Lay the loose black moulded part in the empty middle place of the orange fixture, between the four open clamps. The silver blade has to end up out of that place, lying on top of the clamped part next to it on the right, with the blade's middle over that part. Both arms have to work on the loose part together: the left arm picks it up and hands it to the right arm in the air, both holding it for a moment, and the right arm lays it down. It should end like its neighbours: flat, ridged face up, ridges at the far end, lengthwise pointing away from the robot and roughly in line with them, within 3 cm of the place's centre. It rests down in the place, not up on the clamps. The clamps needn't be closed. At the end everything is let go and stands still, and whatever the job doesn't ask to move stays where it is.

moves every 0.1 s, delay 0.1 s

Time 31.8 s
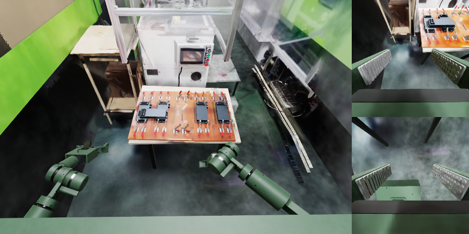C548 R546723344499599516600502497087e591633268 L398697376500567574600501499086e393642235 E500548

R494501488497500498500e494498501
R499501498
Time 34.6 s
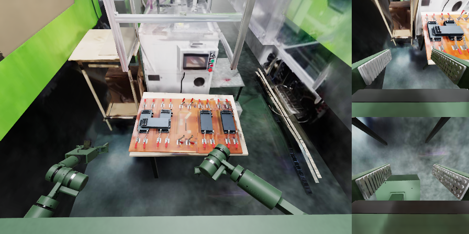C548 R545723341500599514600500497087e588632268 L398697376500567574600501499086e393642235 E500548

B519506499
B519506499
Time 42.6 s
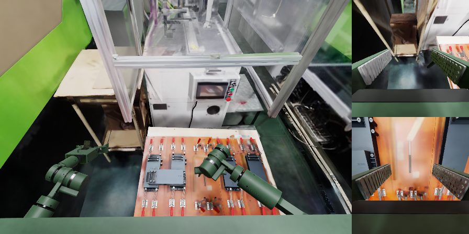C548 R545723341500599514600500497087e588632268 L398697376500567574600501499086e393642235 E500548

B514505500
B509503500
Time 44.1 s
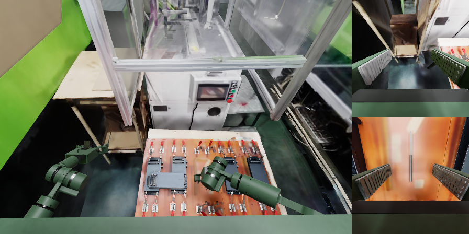C548 R545740339500599515600500499087e594631273 L398697376500567574600501499086e393642235 E500548

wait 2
R499501500499501500481
R498503499499501500482
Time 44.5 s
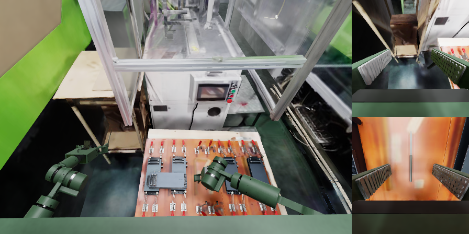C548 R545740339500599514600500499085e593631273 L398697376500567574600501499086e393642235 E500548

R499502500499500500460
R500501500499500500460
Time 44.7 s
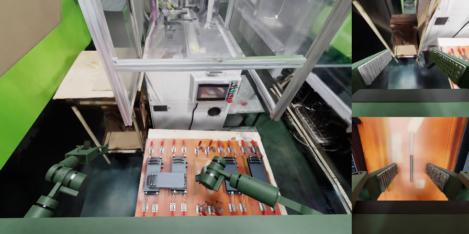C548 R545741339500599514600500498060e593630274 L398697376500567574600501499086e393642235 E500548

R500500500500500500460
R500500500500500500465
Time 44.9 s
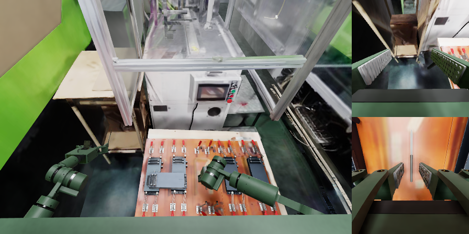C548 R545741339500599513600500499016e592630274 L398697376500567574600501499086e393642235 E500548

R500500500500500500485
hold
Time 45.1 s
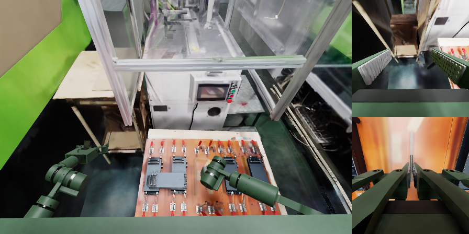C548 R545741339500599513600500499005e592630274 L398697376500567574600501499086e393642235 E500548

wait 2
R500494500
R500488500
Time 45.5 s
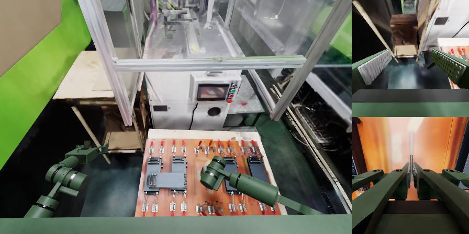C548 R545740339500599513600500499005e593630274 L398697376500567574600501499086e393642235 E500548

R500487500
R500487500
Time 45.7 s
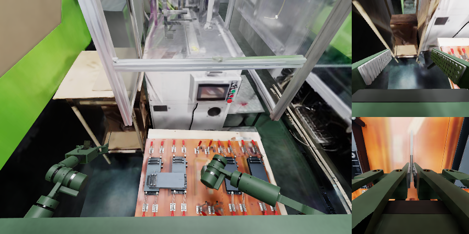C548 R545737339500599513600500499005e594631274 L398697376500567574600501499086e393642235 E500548

R500486500
R500486500
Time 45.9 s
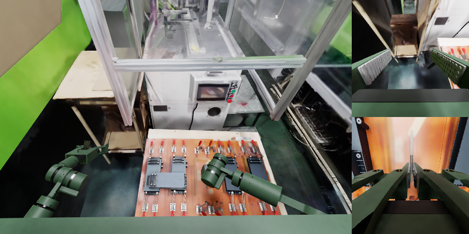C548 R545734339500599513600500499005e595631274 L398697376500567574600501499086e393642235 E500548

R500493501
R500498501
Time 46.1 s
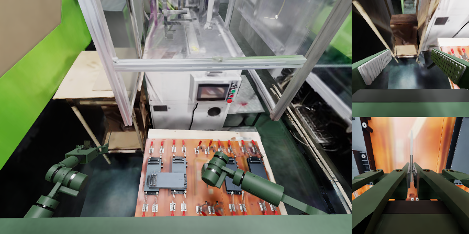C548 R545732339500599513600500499005e596631274 L398697376500567574600501499086e393642235 E500548

hold
hold
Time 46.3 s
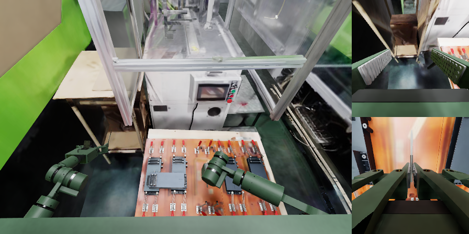C548 R545732339500599513600500499005e596631274 L398697376500567574600501499086e393642235 E500548

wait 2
R508500503e507499502
R530499511502501500496e529498506
R555497515503502500496e554495509
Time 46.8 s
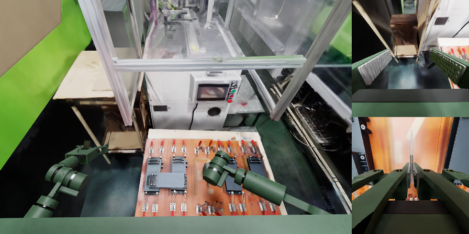C548 R548732340500599514600500498005e600631274 L398697376500567574600501499086e393642235 E500548

R571496510e568489508
R573495500500501499496e569483505
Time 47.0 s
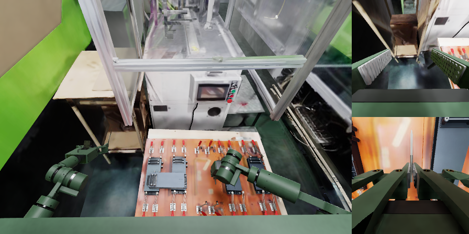C548 R565731343499599516600501497005e616628276 L398697376500567574600501499086e393642235 E500548

R563496492498502499496e559482501
R541497491e536487499
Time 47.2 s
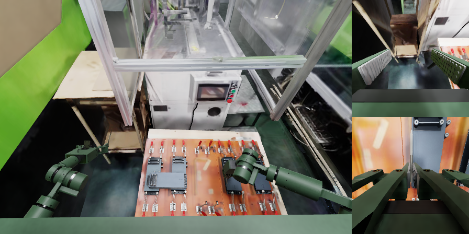C548 R575730342500599515600501496005e626626277 L398697376500567574600501499086e393642235 E500548

R516498497e514494499
R503500499
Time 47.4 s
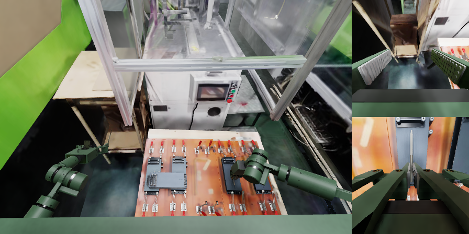C548 R583729341501599514600500495005e633623277 L398697376500567574600501499086e393642235 E500548

hold
hold
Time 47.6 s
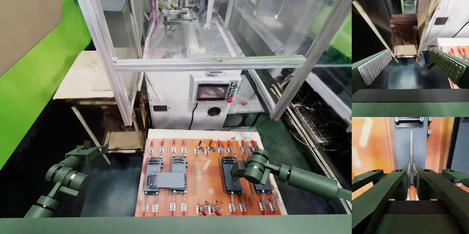C548 R582729341501599514600500495005e633623277 L398697376500567574600501499086e393642235 E500548

hold
R499505500
R499509500
R500506500
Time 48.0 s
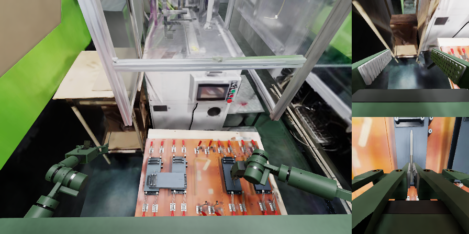C548 R582731341500599514600500495005e633623277 L398697376500567574600501499086e393642235 E500548

R500505500
R499507500
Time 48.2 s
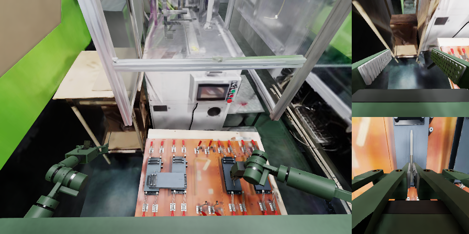C548 R582732341501599514600500495005e632624277 L398697376500567574600501499086e393642235 E500548

R499507500
R499506500
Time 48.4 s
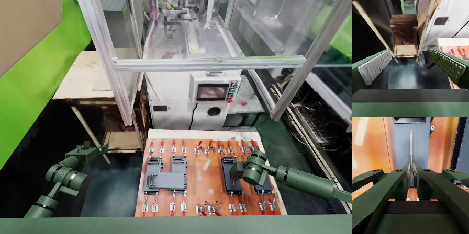C548 R582734341501599514600500495005e631624277 L398697376500567574600501499086e393642235 E500548

R500505500
R500502499500499500517
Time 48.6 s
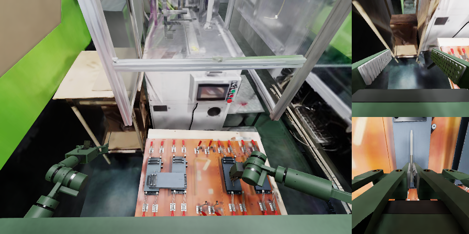C548 R582734341501599514600500495005e631624277 L398697376500567574600501499086e393642235 E500548

R500500499500499500517
R500500500500500500515
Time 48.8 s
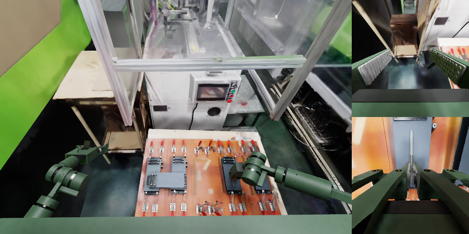C548 R582735341500599514600500495011e631624277 L398697376500567574600501499086e393642235 E500548

R500501500500500500505
hold
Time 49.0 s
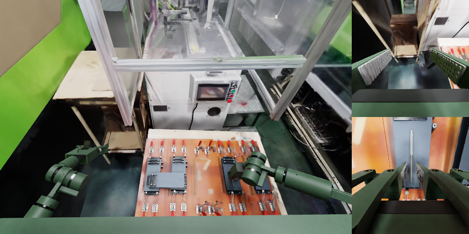C548 R582735341500599514600500495020e631624277 L398697376500567574600501499086e393642235 E500548

hold
hold
R500496500500500500522
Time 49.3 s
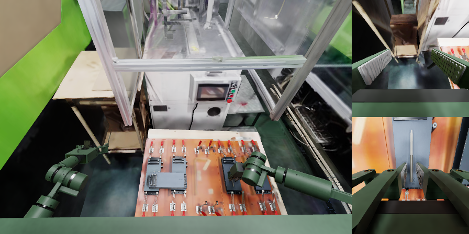C548 R582735341500599514600500495020e631624277 L398697376500567574600501499086e393642235 E500548

R500492500500500500522
R500491501500500500539
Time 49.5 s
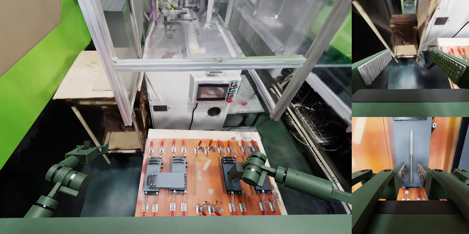C548 R582734340500599514600500496032e631624277 L398697376500567574600501499086e393642235 E500548

R500490501500500500526
R500490500500500500537
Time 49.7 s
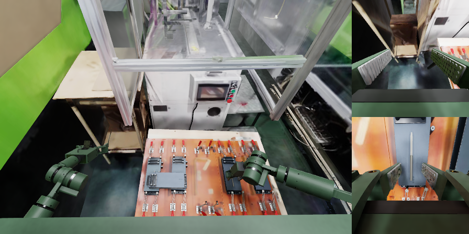C548 R582731341501599514600500496061e632624277 L398697376500567574600501499086e393642235 E500548

R500491500500500500524
R500495501500501500516
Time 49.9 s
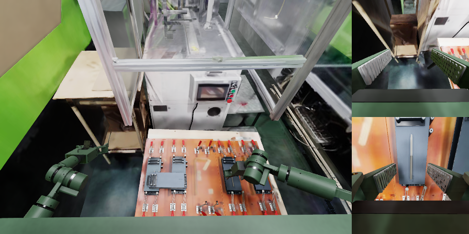C548 R582729341501599514600500496081e633623277 L398697376500567574600501499086e393642235 E500548

hold
hold
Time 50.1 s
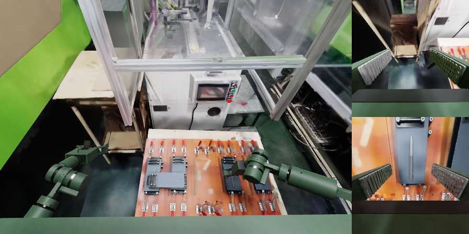C548 R582729341501599514600500496084e633623277 L398697376500567574600501499086e393642235 E500548

hold
R491496503502495501500e500499502
R467486509507483502500e501495507
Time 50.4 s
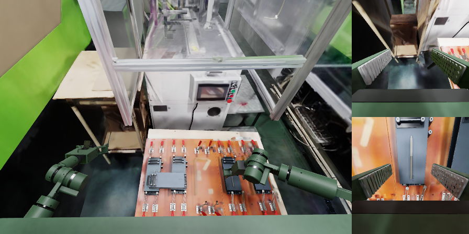C548 R581729341500599514600500497084e633623277 L398697376500567574600501499086e393642235 E500548

R438473508512469504500e501491512
R415464496515458506500e502488515
